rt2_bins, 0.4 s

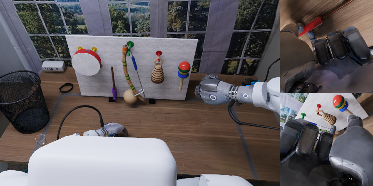R 466 -298 381, 94 -9 -32, -8 -100 5, 36, tips -47 -145 227, -43 -190 227, -17 -149 123, 4 -150 118, 19 -160 112. L 443 36 8, -7 -27 -96, 100 -7 -5, 10, tips -63 150 220, -64 170 221, -34 144 125, -13 145 122, 3 152 114. Camera -144 -37 954, 71 0 -71, 0 -100 0

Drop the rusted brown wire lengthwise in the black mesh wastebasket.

0 128 128 128 128 128 128 152 128 128 128 128 128 128 128 128 128 128 128 128 128 128 128 129 128 165 125 128 130 255 128 128 128 128 128 128 128 128 128 128 128 128 128 128 128
